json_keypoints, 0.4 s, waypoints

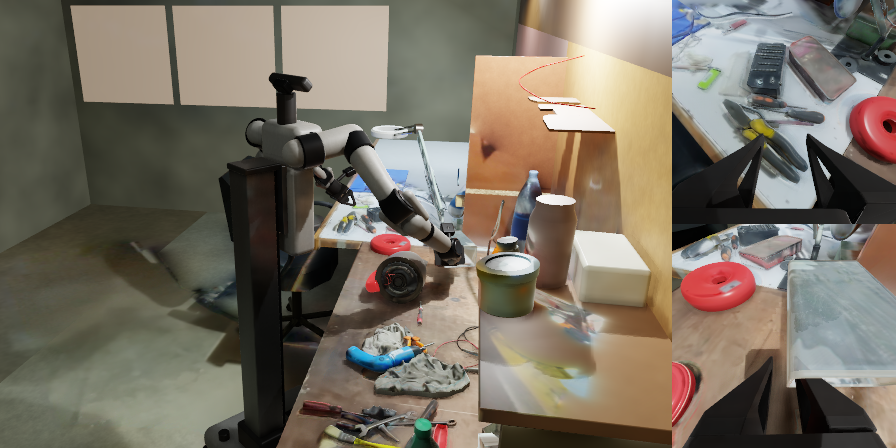R 495 -254 30, 45 73 -51, 85 -53 -1, 25. L 482 223 121, 71 -13 -69, -19 -98 -1, 51. Base. Camera -1030 -1513 868, 60 72 -34, 77 -64 0
{"right": {"points": [440.2, -341.9, 91.4, 475.3, -242.2, 30.2, 513.8, -266.4, 29.8]}, "left": {"points": [397.0, 238.3, 204.5, 475.5, 187.6, 121.2, 489.0, 257.7, 121.8]}, "base": [0.0, 0.0, 0.000]}

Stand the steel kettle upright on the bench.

{"right": {"points": [422.0, -372.0, 118.7, 458.3, -272.1, 58.6, 496.6, -296.8, 58.0]}, "left": {"points": [399.5, 181.8, 206.4, 465.8, 113.0, 126.4, 497.4, 172.0, 129.9]}, "base": [0.0, 0.0, 0.001]}
